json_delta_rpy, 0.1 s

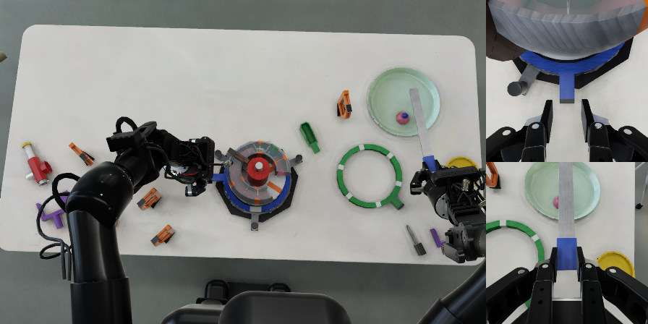R 415 -392 138, 66 1 -75, 18 -97 14, 24. L 381 129 74, 0 -34 -94, -100 -1 1, 32. Camera 140 29 1358, 21 1 -98, 5 -100 0

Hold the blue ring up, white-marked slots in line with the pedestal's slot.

{"right": {"position": {"x": -10.8, "y": 10.4, "z": -1.3}, "rotation": {"roll": 0.0, "pitch": 0.2, "yaw": 4.1}, "grip": 0.00}}
